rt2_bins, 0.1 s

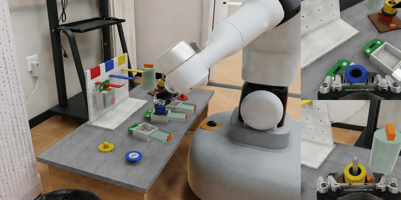R 513 -291 357, 78 25 -58, 31 -95 0, 74. L 426 8 335, 48 -49 -73, -70 -72 3, 48. Camera -23 1165 877, 36 -85 -38, -92 -39 0

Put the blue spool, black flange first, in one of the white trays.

0 129 128 127 128 128 128 68 128 128 127 128 128 128 165
